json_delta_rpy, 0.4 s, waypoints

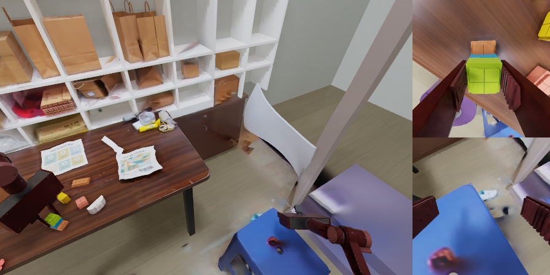R 610 -390 -154, 61 2 -79, -1 -100 -4, 92. L 498 515 45, -1 0 -100, 96 -27 -1, 31. Base. Camera 182 1 692, 75 -1 -66, -1 -100 1

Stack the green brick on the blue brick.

{"right": {"position": {"x": 0.1, "y": 0.2, "z": -0.1}}, "left": {"position": {"x": 0.2, "y": -1.0, "z": -1.1}, "rotation": {"roll": 0.0, "pitch": -0.7, "yaw": -0.2}, "grip": 0.46}}
